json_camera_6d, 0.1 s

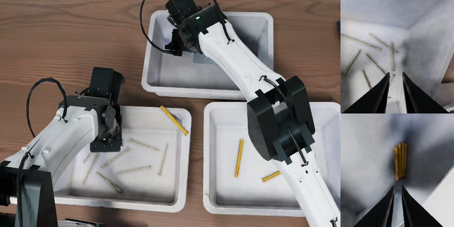R 117 -176 939, 32 -9 94, 7 -99 -12, 14. L -145 50 870, -5 21 98, -4 -98 20, 25. Camera 873, -10 -38 -92
{"right": {"position": [0.117, -0.176, 0.939], "rotation": [-0.944, -0.102, 0.314, 0.068, -0.991, -0.118], "gripper": 0.014}, "left": {"position": [-0.145, 0.050, 0.870], "rotation": [-0.998, 0.025, -0.059, -0.037, -0.978, 0.205], "gripper": 0.025}}

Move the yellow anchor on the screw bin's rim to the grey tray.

{"right": {"position": [0.089, -0.179, 0.878], "rotation": [-0.945, -0.218, 0.245, 0.177, -0.968, -0.179], "gripper": 0.013}, "left": {"position": [-0.147, 0.051, 0.874], "rotation": [-0.996, 0.022, -0.090, -0.041, -0.977, 0.207], "gripper": 0.025}}
